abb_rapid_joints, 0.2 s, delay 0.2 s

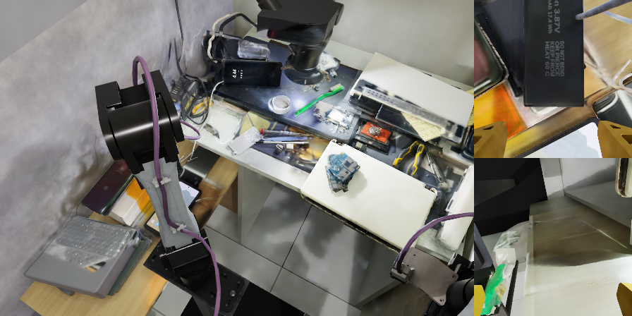R joints -33 54 47 -76 -4 -112, 127 -234 285, 14 0 -99, 97 -18 14, 93. L joints 51 106 28 16 -6 -9, 186 421 94, 21 43 -88, 88 -47 -2, 62. Camera -118 2 868, 48 27 -83, 49 -87 0
T_ROB_R: MoveAbsJ [-32.8,54.1,47.1,-76.4,-4.4,-112.4], vmax, fine, tool0;
T_ROB_R: g_MoveTo 92.8;
T_ROB_L: MoveAbsJ [50.7,106.0,28.0,16.3,-6.4,-9.0], vmax, fine, tool0;
T_ROB_L: g_MoveTo 62.1;

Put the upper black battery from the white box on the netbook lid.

T_ROB_R: g_MoveTo 93.0;
T_ROB_L: MoveAbsJ [51.6,110.7,31.2,18.5,-4.9,-7.9], vmax, fine, tool0;
T_ROB_L: g_MoveTo 63.2;
